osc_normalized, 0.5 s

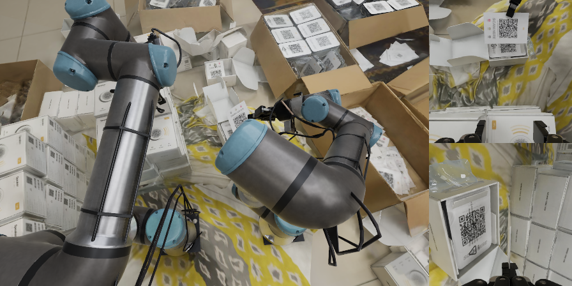R 400 -136 191, 24 80 -55, -14 59 80, 1. L 372 181 410, 4 -25 -97, -99 -15 0, 56. Camera -111 41 973, 46 -2 -89, -9 -100 -2

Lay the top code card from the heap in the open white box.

[-0.006, 0.012, -0.070, 0.040, 0.028, 0.029, 1.00, 0.000, 0.000, 0.000, 0.000, 0.000, 0.000, -0.28]
